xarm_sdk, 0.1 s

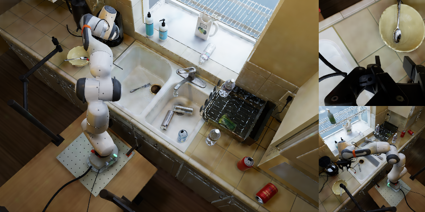R 419 453 226, -29 37 -88, 49 85 19, 44. Camera -113 -530 1410, 35 28 -89, 64 -77 1
arm.set_servo_cartesian([419.1, 453.4, 225.8, 167.9, -25.5, 155.0])
arm.set_gripper_position(426)

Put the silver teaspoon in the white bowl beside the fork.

arm.set_servo_cartesian([512.1, 385.2, 121.9, 169.5, -23.2, 152.8])
arm.set_gripper_position(421)
